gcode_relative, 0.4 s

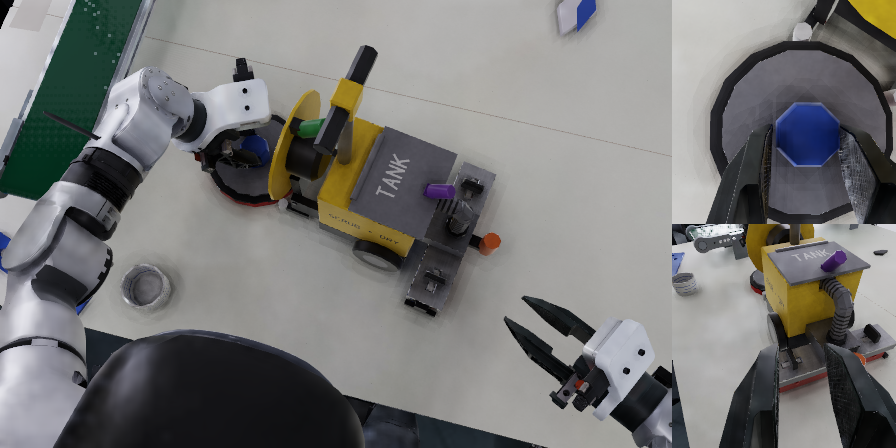R 206 -189 166, 48 83 -27, 86 -51 -3, 23. L 358 134 45, 20 -48 -86, -91 -41 1, 34. Camera 83 -36 761, 27 7 -96, 24 -97 0

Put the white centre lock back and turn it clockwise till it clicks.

T1 G91 G1 X0.0 Y0.0 Z0.0 A0.0 B0.0 C0.0 S24.1
T2 G91 G1 X2.5 Y1.0 Z1.7 A0.3 B-0.7 C0.1 S22.3
